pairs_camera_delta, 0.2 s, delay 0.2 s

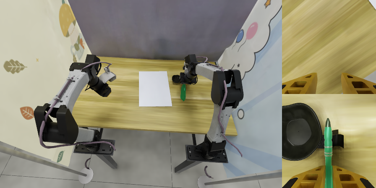R 299 -81 1005, 1 24 97, 100 9 -3, 6. L -198 -16 808, 19 34 92, 76 54 -36, 28. Camera 831, 1 -56 -83

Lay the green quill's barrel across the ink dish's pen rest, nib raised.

R: position x=+1 y=-10 z=-2 rotation rx=+1.5 ry=+0.8 rz=+0.1 grip=-5 | L: position x=+0 y=+0 z=+0 rotation rx=+0.0 ry=+0.0 rz=+0.1 grip=+1
